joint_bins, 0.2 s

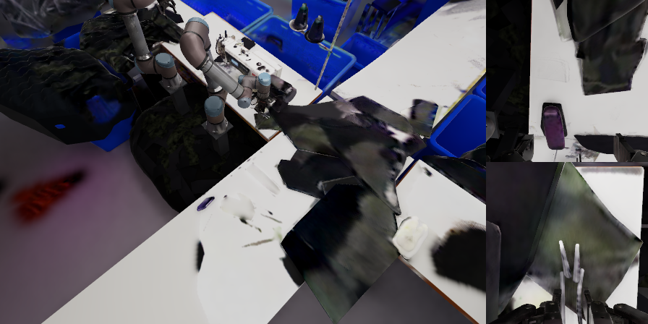R joints 41 -100 147 -137 -90 -142, 293 -413 48, 0 0 -100, -100 -5 0, 26. L joints 137 -81 94 -80 -117 133, 301 610 257, 10 -57 -82, 98 17 -1, 87. Camera -502 -1123 1360, 30 34 -89, 74 -67 -1

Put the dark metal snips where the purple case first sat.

128 127 127 130 128 128 0 128 128 128 128 128 128 255
